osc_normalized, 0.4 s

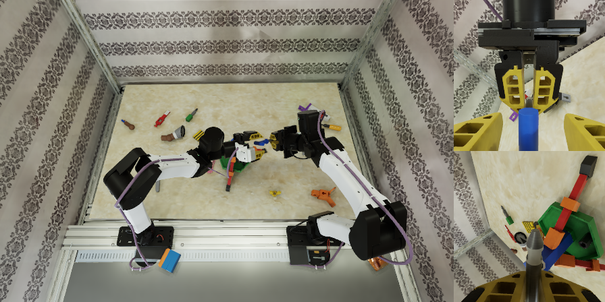R 300 -160 196, 51 55 -66, -74 -12 -67, 9. L 271 -107 214, 22 -97 -10, -74 -10 -67, 48. Camera -173 -11 966, 49 2 -87, 0 -100 -2

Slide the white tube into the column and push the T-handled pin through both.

[0.000, 0.000, 0.000, 0.000, 0.000, 0.000, 1.00, 0.003, -0.037, -0.004, 0.005, 0.004, 0.009, -0.02]
